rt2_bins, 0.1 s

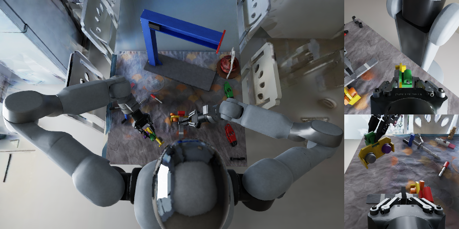R 322 -6 71, 0 71 -70, 100 0 1, 10. L 238 139 134, -49 -44 -75, -70 71 4, 29. Camera -8 28 1217, 31 1 -95, 2 -100 -1

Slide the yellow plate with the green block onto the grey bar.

0 129 129 129 129 127 128 255 128 128 128 128 128 128 255
